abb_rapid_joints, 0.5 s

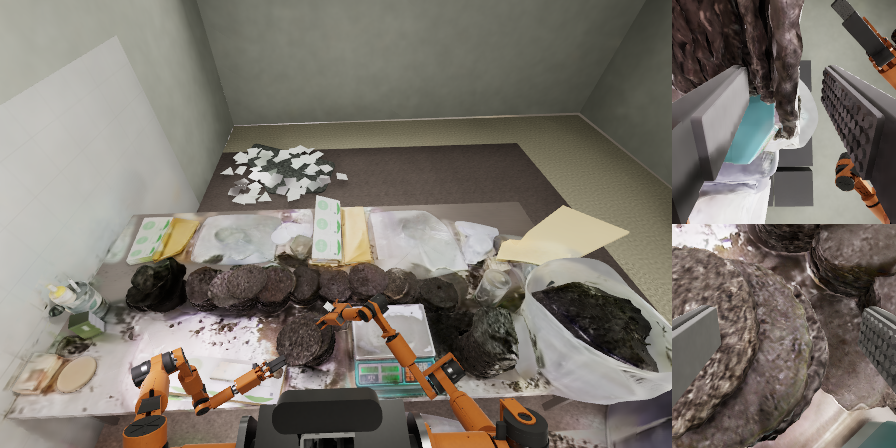R joints 137 -94 -123 -75 32 77 -12, 530 53 273, 41 49 -77, 77 -64 0, 71. L joints -131 -63 -106 -53 91 99 96, 375 217 189, 50 -87 0, 0 0 100, 41. Camera -60 -20 1447, 69 0 -73, -3 -100 -3
T_ROB_R: MoveAbsJ [137.2,-94.3,-123.3,-75.2,31.8,77.4,-11.7], vmax, fine, tool0;
T_ROB_R: g_MoveTo 71.1;
T_ROB_L: MoveAbsJ [-130.6,-62.7,-105.6,-53.1,90.6,99.0,96.2], vmax, fine, tool0;
T_ROB_L: g_MoveTo 40.6;

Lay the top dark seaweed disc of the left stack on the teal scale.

T_ROB_R: MoveAbsJ [138.7,-93.3,-121.7,-77.9,32.9,81.2,-11.4], vmax, fine, tool0;
T_ROB_R: g_MoveTo 72.6;
T_ROB_L: MoveAbsJ [-131.4,-63.9,-106.0,-53.6,90.0,97.4,96.3], vmax, fine, tool0;
T_ROB_L: g_MoveTo 25.3;
